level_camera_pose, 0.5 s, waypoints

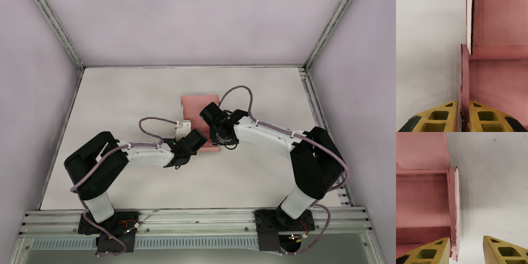R 96 777 409, 4 93 36, 100 -5 1, 27. L -57 814 418, -2 72 69, 100 1 2, 6. Camera 852, 0 87 49, 100 0 0
R524694352504593536600495501027 L486704354498572569600501502006

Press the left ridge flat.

R520696353500595531600500501026 L486704354498573569600501502004
